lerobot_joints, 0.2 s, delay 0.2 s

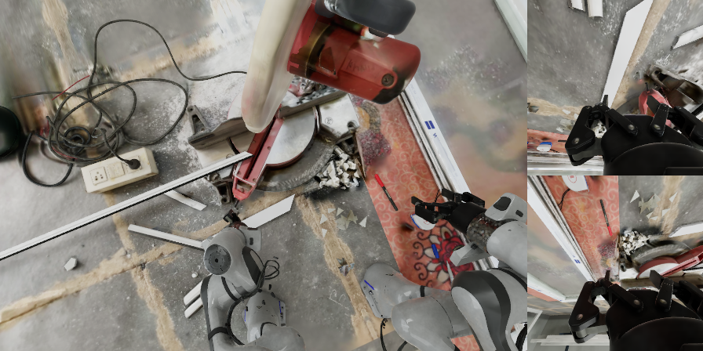R joints -3 -62 -7 -161 -2 127 -9, 349 -313 374, 46 1 -89, -2 100 0, 88. L joints 11 -23 -13 -164 -26 147 79, 378 241 153, 14 -16 -98, 87 50 4, 88. Camera 440 156 1068, 11 -3 -99, -23 -97 0
{"right_j1.pos": -3.1, "right_j2.pos": -62.0, "right_j3.pos": -7.2, "right_j4.pos": -161.4, "right_j5.pos": -2.4, "right_j6.pos": 126.8, "right_j7.pos": -9.5, "right_grip.pos": 99, "left_j1.pos": 11.2, "left_j2.pos": -23.0, "left_j3.pos": -12.6, "left_j4.pos": -163.8, "left_j5.pos": -26.0, "left_j6.pos": 147.0, "left_j7.pos": 79.4, "left_grip.pos": 99}

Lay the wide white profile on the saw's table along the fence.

{"right_j1.pos": -3.1, "right_j2.pos": -62.0, "right_j3.pos": -7.2, "right_j4.pos": -161.4, "right_j5.pos": -2.4, "right_j6.pos": 126.8, "right_j7.pos": -9.5, "right_grip.pos": 99, "left_j1.pos": 12.0, "left_j2.pos": -11.3, "left_j3.pos": -16.2, "left_j4.pos": -163.7, "left_j5.pos": -33.5, "left_j6.pos": 153.4, "left_j7.pos": 98.8, "left_grip.pos": 99}
